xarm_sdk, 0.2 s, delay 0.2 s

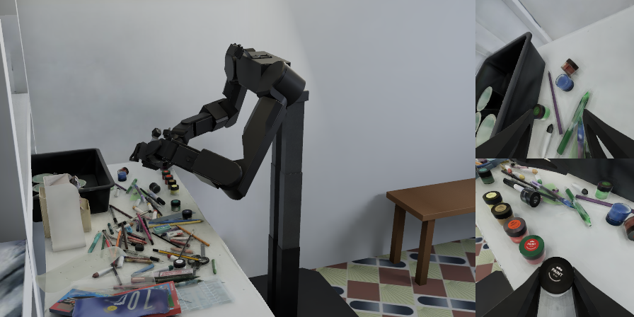R 456 -161 38, 56 67 -49, 77 -64 1, 32. L 571 -57 105, 46 -75 -47, -82 -16 -56, 55. Base. Camera 838 1851 806, -30 -89 -34, -95 32 0
right.set_servo_cartesian([456.0, -160.8, 37.9, 179.1, -60.8, 50.9])
right.set_gripper_position(274)
left.set_servo_cartesian([571.2, -57.4, 105.1, -130.3, -43.3, -118.2])
left.set_gripper_position(468)
base.move(0.0, 0.0, 0.0)

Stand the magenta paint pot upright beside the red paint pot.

right.set_servo_cartesian([454.9, -160.2, 19.5, 180.1, -60.1, 49.9])
right.set_gripper_position(181)
left.set_servo_cartesian([579.8, -75.7, 94.0, -145.4, -49.4, -97.2])
left.set_gripper_position(476)
